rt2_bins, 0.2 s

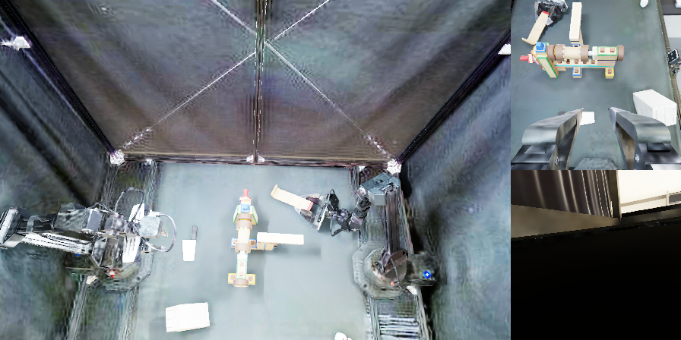R 238 -188 35, 41 90 -13, -90 42 12, 48. L 1 254 332, 1 -59 -81, -100 0 -1, 29. Camera -220 6 1246, 44 0 -90, 3 -100 2

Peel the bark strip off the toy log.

0 128 128 125 128 128 128 234 128 128 128 128 128 128 130
